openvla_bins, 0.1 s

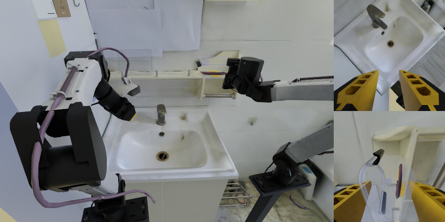R 285 -187 739, 0 -53 85, 1 85 53, 74. L -148 13 584, 32 52 79, 77 35 -54, 40. Camera 577, 0 -84 -54

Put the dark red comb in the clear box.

128 128 128 128 127 128 254 128 128 128 128 128 128 107
